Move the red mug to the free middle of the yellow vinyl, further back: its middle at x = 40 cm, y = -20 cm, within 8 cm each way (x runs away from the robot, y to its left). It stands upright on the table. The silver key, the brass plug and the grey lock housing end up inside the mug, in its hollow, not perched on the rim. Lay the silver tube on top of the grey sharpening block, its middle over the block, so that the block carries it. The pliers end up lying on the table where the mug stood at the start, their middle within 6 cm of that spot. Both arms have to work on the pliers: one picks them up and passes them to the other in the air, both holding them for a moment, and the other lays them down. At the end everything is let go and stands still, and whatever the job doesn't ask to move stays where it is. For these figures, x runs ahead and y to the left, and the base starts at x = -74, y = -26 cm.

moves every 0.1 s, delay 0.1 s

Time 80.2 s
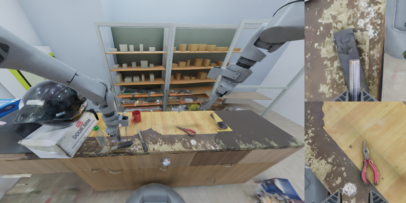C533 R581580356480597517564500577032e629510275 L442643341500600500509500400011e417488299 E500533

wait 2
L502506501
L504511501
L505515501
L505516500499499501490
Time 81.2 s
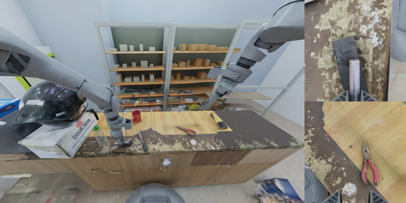C533 R581580356480597517564500577032e629510275 L446651342500600500509500400011e419494304 E500533

L499507499
L499504502
L500504502
L500503502
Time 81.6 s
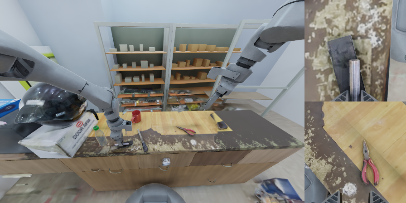C533 R581580356480597517564500577032e629510275 L446653341500600500510500400011e418496305 E500533

L500502501500499500515
L500501501500499500515
L501500501500499500514
hold
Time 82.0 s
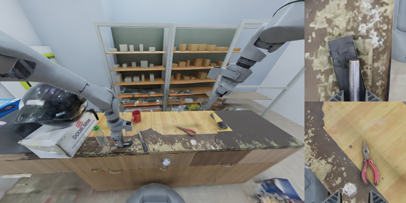C533 R581580356480597517564500577032e629510275 L446654341500600500510500401023e418497305 E500533

hold
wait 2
L500480500
L500460500
L499449502501500500523
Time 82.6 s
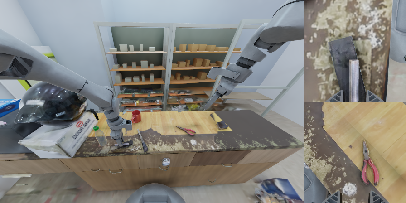C533 R581580356480597517564500577032e629510275 L446649341500600499511499401024e418494303 E500533

L499448503501500500523
L499467502501500500514
L499487502
L499499498
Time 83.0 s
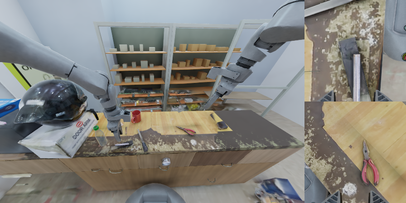C533 R581580356480597517564500577032e629510275 L446634342500600501511501401046e416484296 E500533

L499500498
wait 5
R500501501e500500501
R500506503500499501500e500502501
R499513507500498502500e501505500
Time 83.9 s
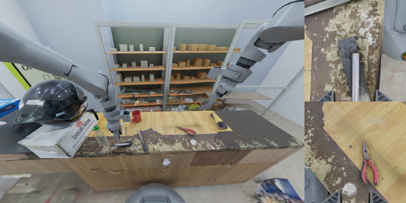C533 R581580356480597517564500577032e629510275 L446634342500600500511500401046e416484296 E500533

R499520510500497503500e502508500
R498526512500497505500e502511499
R498532514501496506500e503514498
R498536515501496507500e504516497
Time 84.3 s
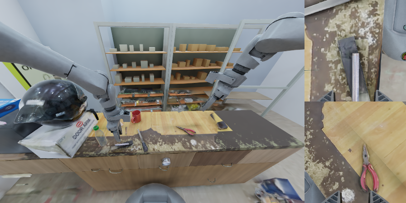C533 R581588360475595516560502580032e630513275 L446634342500600500511500401046e416484296 E500533

R498539515501496508500e504517497
R500543514502496508500e504518495
R501545512503497508500e504518493
R502545511504498509500e504518492
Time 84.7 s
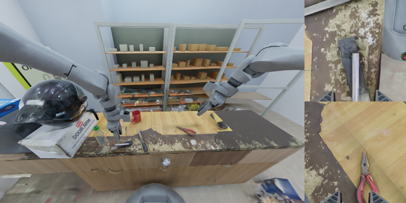C533 R581603366465592517555506583032e631520274 L446634342500600500511500401046e416484296 E500533

R505545509504498509500e504518491
R507544506505499508500e504518491
R509544503505499508500e503517490
R510541500506500508500e503516490
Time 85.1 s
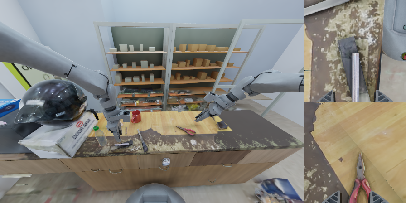C533 R584621370454586522552506585032e632526270 L446634342500600500511500401046e416484296 E500533

R512539497506501507500e503515489
R512533495506501506500e502514489
R513530493505501505500e502513490
R513527491505501504500e502511491
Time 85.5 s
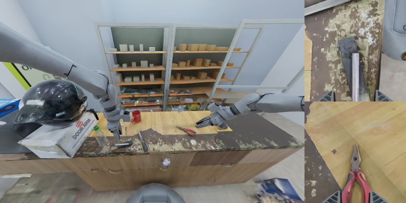C533 R588635369447580529552504585032e634532266 L446634342500600500511500401046e416484296 E500533

R513524489504501503500e501509491
R511518490504501503500e501508492
R509514491503501503500e501506493
R507510493502501502500e501505495
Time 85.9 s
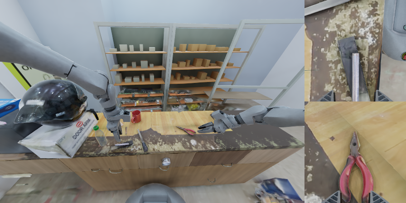C533 R593644365444576534553501585032e634535263 L446634342500600500511500401046e416484296 E500533

R504507496e500503497
R502504498e500502499
R501502499
hold
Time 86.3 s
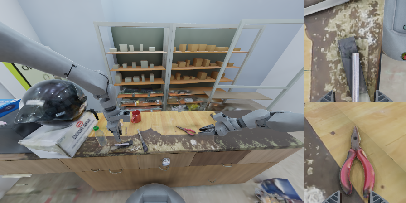C533 R595646363444575535553500585032e634536261 L446634342500600500511500401046e416484296 E500533

hold
hold
R498501502501500500540
R496502503501500500540
R492505504500499501534
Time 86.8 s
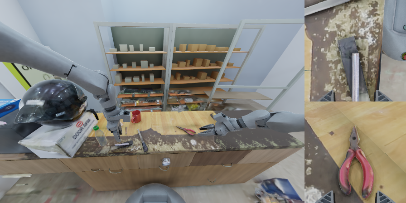C533 R595646364444575536554500584058e634536262 L446634342500600500511500401046e416484296 E500533

R488506506500499501515
R489510505500499500507
R489510506
R490509505
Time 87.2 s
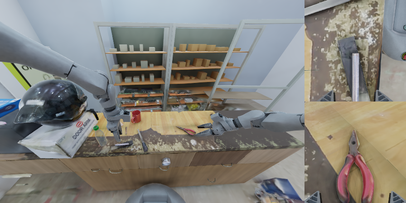C533 R591648367443574536553499585081e634536265 L446634342500600500511500401046e416484296 E500533

R491510504
R490511505
R490512505
R490513504
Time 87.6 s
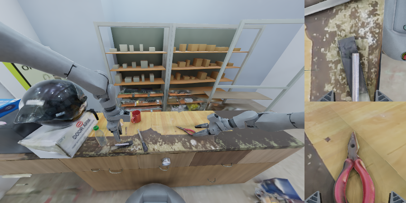C533 R587652369443574536553499585081e632537270 L446634342500600500511500401046e416484296 E500533

R490512504
R492510503
R494508502
R495507502
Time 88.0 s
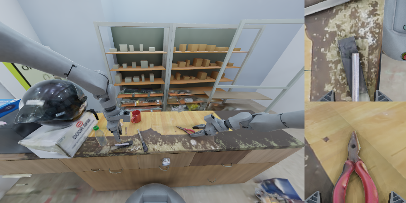C533 R584655371443574536553500585081e631538273 L446634342500600500511500401046e416484296 E500533

R496505502
R497504501
R498502501500500500460
R498500501500500500460
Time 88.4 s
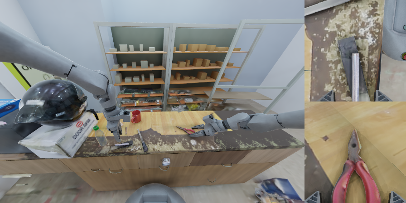C533 R583657371443574536553500585073e631539275 L446634342500600500511500401046e416484296 E500533

R499499501500500500460
R499500501500500500460
R499500501500500500460
R499500501500500500460
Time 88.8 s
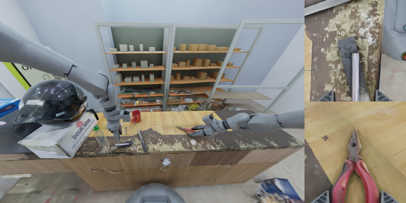C533 R583657371443574536553500585059e631539275 L446634342500600500511500401046e416484296 E500533

R497487500
R494474499
R479465497501497500490
R464462495501495500490e505488486
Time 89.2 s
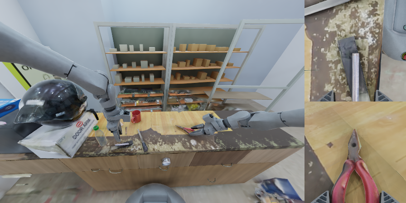C533 R580652370443574535552500585059e632536272 L446634342500600500511500401046e416484296 E500533

R456462494501494500490e504490488
R455463493501494500490
R455465492501494500490
R456466491501494499490
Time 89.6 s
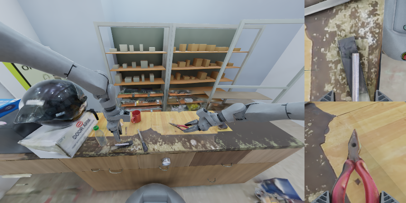C533 R562638366439574530545501589059e633531269 L446634342500600500511500401046e416484296 E500533

R456467491501494499490
R455466490500494500490
R454466491500494500490
R454467491501494499490
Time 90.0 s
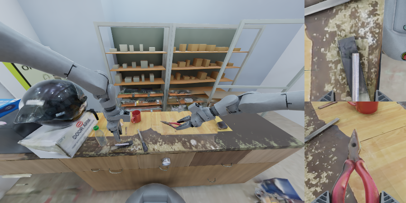C533 R544626362437574525538501593059e632526271 L446634342500600500511500401046e416484296 E500533

R455468489501494499490
R455469488500494499490
R455469489500494499490
R455470488500494499490
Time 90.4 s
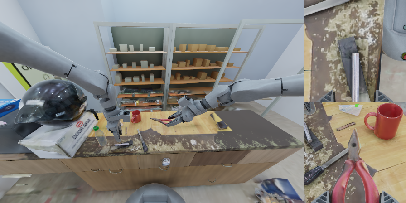C533 R525612357435573521531500595059e630519277 L446634342500600500511500401046e416484296 E500533

R474483492500496499490
R493496497
R502502500
R502501501
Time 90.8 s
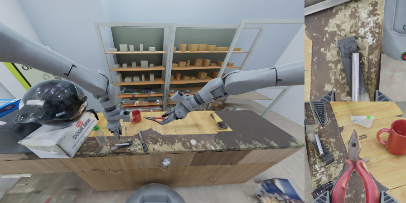C533 R516606355435574518526500596059e627514282 L446634342500600500511500401046e417484296 E500533

R502501501
R502501501
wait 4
L506497505500501499500e504499502
L522486517500503496500e512494503
L545469533500507491500e522489504
L563453542500511488500e531485505
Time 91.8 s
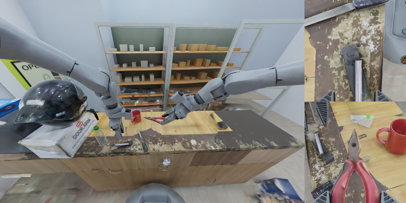C533 R517606355435574518527500596059e627514282 L451630345504600499508499400046e420482296 E500533

L573441542500515488500e537484504
L575436535501519489500e539484503
L569439524501520491500e537487501
L556448513501517493500e531490500
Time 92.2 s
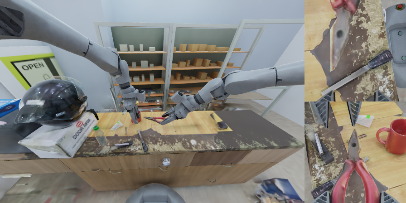C533 R517606355435574518527500596059e627514282 L479607359519598496486498401046e432477298 E500533

L535467507501511496500e520494500
L515485504501505499500e509498500
L505496501
hold
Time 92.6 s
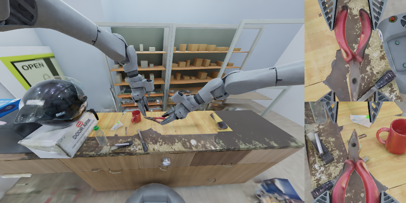C533 R517606355435574518527500596059e627514282 L491596362523597494474500404046e439474297 E500533

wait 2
L503505500
L505509500
L506512499
L506511499
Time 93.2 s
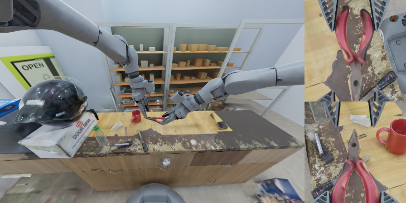C533 R517606355435574518527500596059e627514282 L492598362523597494473501404046e440475298 E500533

L506510498499501499500
L506509498
L506508499
L505506500
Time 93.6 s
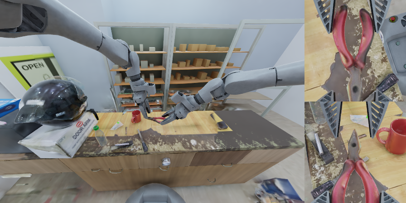C533 R517606355435574518527500596059e627514282 L493602361523597493473500404046e441476300 E500533

L504506500
L504506500
L504505499
L504504500
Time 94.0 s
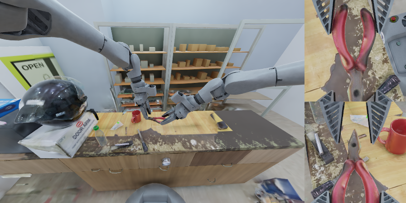C533 R517606355435574518527500596059e627514282 L494604361523597493472500404046e441477301 E500533

L504504499
L504504499
L503504499
L503504499
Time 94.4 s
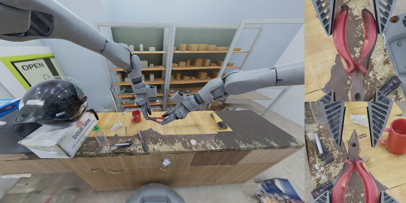C533 R517606355435574518527500596059e627514282 L495605361523597494472500404046e442478301 E500533

L503504499
L503503499
L503503499
L502503499
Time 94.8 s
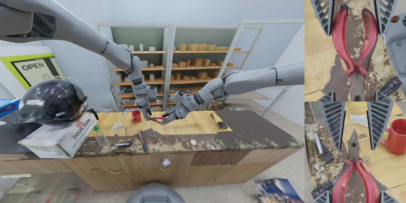C533 R517606355435574518527500596059e627514282 L496606361523597494472500404046e442478302 E500533

L502503499
L502503499
L502504499
L502503499
